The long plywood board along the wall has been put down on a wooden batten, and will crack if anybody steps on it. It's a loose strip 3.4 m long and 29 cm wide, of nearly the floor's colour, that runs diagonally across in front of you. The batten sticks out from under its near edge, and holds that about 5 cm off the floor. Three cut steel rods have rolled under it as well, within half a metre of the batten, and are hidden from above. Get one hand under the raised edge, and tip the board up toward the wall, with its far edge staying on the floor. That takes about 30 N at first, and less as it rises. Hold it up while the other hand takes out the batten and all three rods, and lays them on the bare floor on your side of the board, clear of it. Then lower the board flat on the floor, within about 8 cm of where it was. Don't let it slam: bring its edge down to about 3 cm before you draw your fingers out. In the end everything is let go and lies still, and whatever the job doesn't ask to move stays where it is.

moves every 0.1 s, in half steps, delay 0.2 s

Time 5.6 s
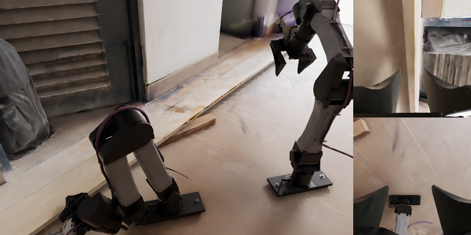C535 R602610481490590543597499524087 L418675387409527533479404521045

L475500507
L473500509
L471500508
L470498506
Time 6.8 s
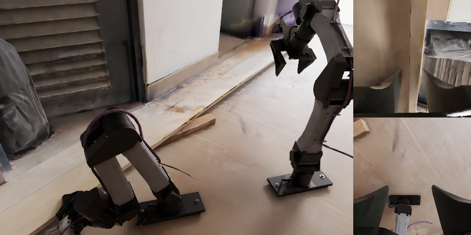C535 R602610481490590543597499524087 L414678391409529530475405519040

L488494499498502502460
L494496501498502502460
L500506500498500498479
L502512498494498497486
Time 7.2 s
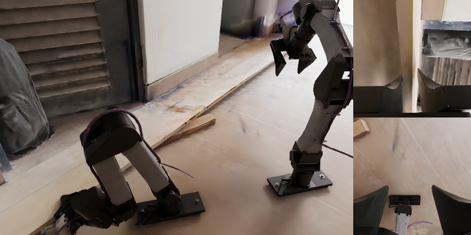C535 R602610481490590543597499524087 L412676391409526532479404519020

L502512498494498497486
L502512498494498497486
L502510498494498499490
L502510498494498499490
L502510498494498499490
L502512498496498497490
L502510498
L502508498
L502508498
L502508498
L502508498
L502508498
L502508498
L502508498
L502508498
L502508498
R474516501500486502500 L500488500491498495490
R448532502500470502500 L498464502487498490490
R450528500500472502500 L496462500489498493485
R441526495502466504500 L491440505492500501482
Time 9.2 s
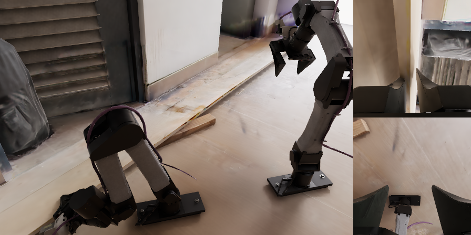C535 R601611482489590543596500526087 L412675391410531531475405520017

R433526498507460505500 L485422510498502500479
R443522495505466505500 L485418510501502506478
R441526495503462506500 L476396515503504512475
R433528496505460505500 L467378524508506513473
